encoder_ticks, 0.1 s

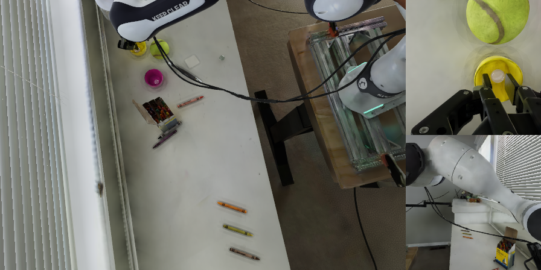R joints -29 53 5 -69 -4 123 6, 682 -330 42, 0 0 -100, 49 87 0, 24. Camera 578 153 800, -4 -17 -98, -97 25 0
1719,2647,2100,1258,1998,3448,2122,24

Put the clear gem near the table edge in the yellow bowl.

1716,2585,2102,1207,2000,3437,2122,38
